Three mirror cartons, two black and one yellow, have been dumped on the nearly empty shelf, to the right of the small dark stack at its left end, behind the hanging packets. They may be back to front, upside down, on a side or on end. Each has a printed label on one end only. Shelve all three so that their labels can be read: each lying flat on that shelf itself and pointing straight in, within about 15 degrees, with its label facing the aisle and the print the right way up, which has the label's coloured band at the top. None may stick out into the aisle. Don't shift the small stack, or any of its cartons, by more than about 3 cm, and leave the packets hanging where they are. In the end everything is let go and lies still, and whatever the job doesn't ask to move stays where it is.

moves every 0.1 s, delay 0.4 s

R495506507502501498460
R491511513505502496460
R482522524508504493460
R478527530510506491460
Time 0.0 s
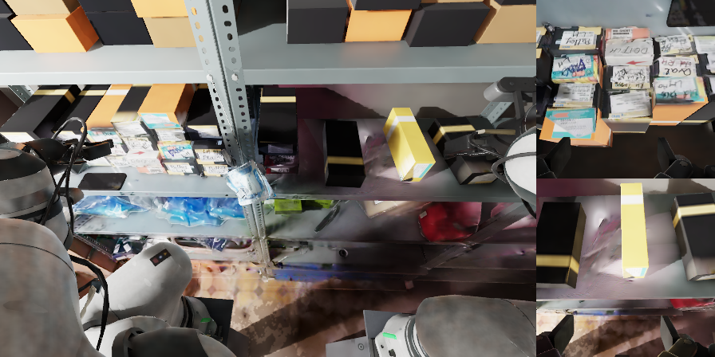C555 R607615342503589546600501492089e583565193 L388612362508554584400500509089e471558230

R472529537511509490460
R471529540512511490460
R471525543511511492460
R471523545509511495462
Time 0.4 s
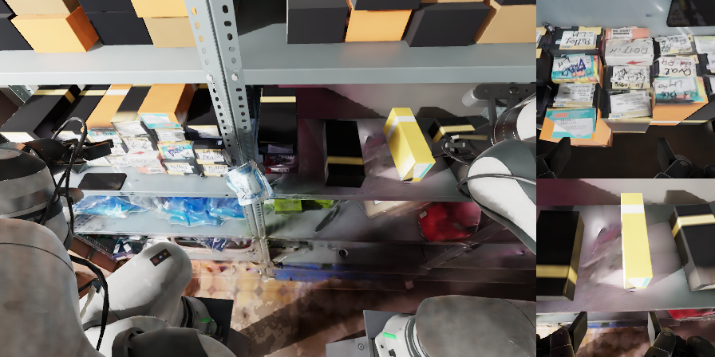C555 R601622350513583554599494487057e578562198 L388612362508554584400500509089e471558230

R473520547508508498472
R473520548508505499482
R476523545508503500491
R477523544507502501500
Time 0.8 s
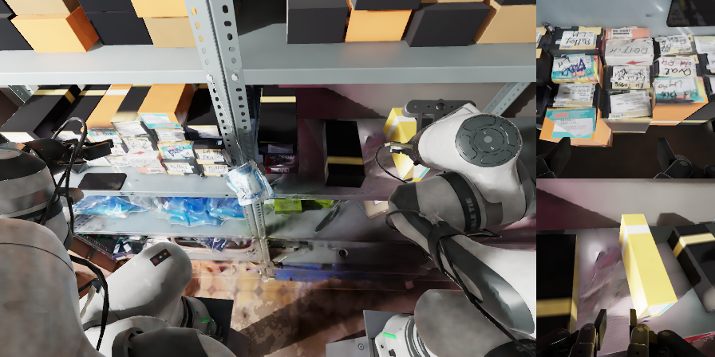C555 R588633366529572563595487471018e563552215 L388612362508554584400500509089e471558230

R477522546507501501500
R477523548507501502500
R477526550508501502500
R477526551508500501500
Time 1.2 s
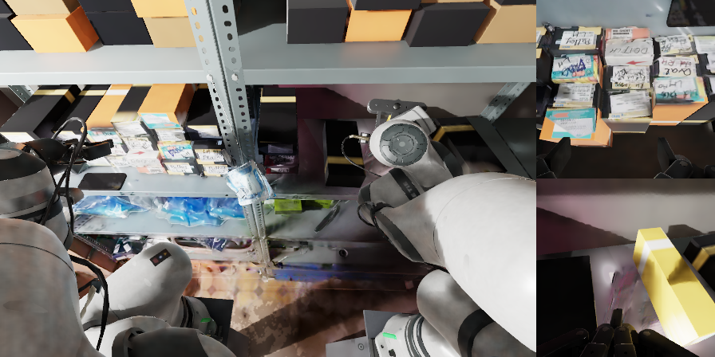C555 R578641384532565569593491465000e545551240 L388612362508554584400500509089e471558230

R480524546507500501500
R485520541505500501500
R491512529503500501500
R495509520
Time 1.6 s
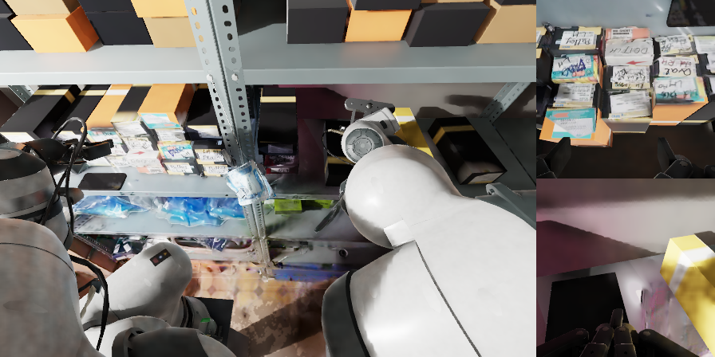C555 R568651404531558575593497464000e531560261 L388612362508554584400500509089e471558230

R498504509
R498501503
hold
hold
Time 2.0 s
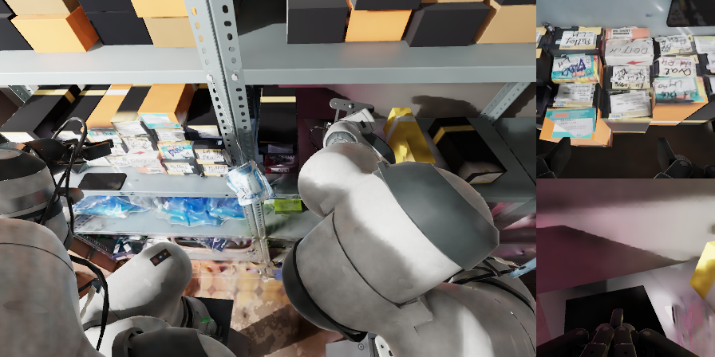C555 R564657417531555578593500464000e524570274 L388612362508554584400500509089e471558230

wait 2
R501501511
R502502523
R503504541
R504505550
R502510544
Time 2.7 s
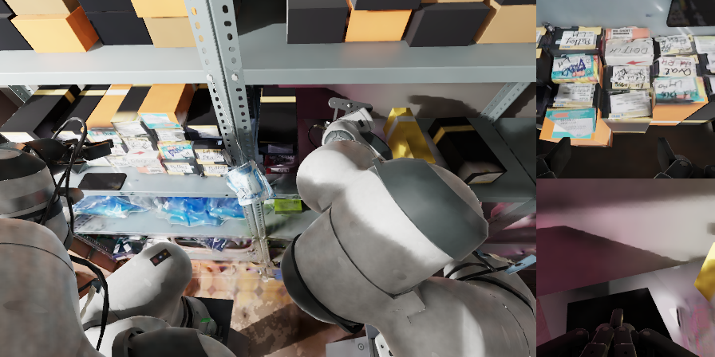C555 R564657418530555578593500464000e525571278 L388612362508554584400500509089e471558230

R501514535
R499519516
R499518507
R498510495
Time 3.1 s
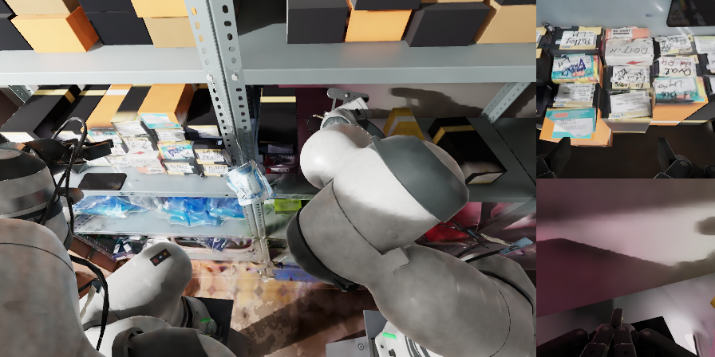C555 R565659435531555578593500463000e527575288 L388612362508554584400500509089e471558230

R497502489
R497499474
R496500462
R495502454
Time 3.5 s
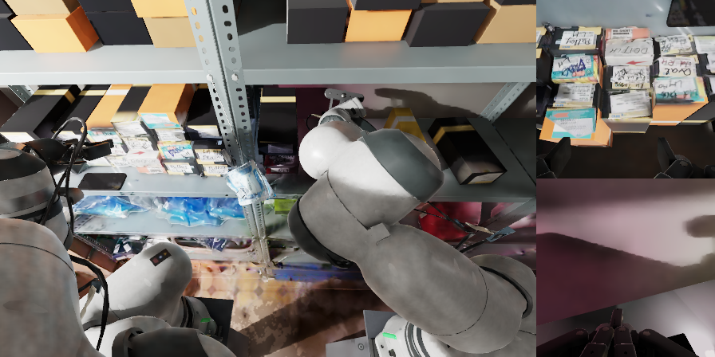C555 R565666438531555578593500464000e526579293 L388612362508554584400500509089e471558230

R495503452
R496504453
R496504452
R497504463
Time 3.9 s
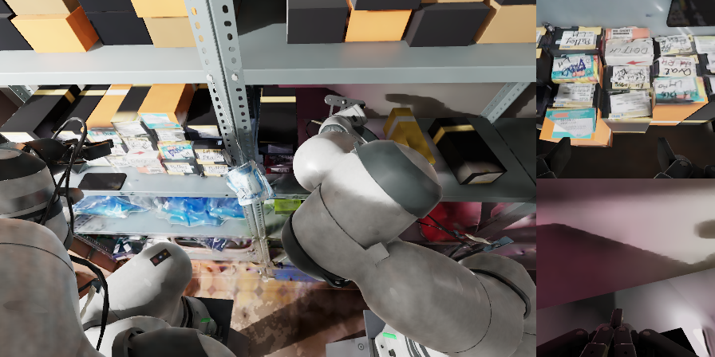C555 R563665427530554578593500464000e523578285 L388612362508554584400500509089e471558230

R497505474
R499497487
R500489493
R500482495
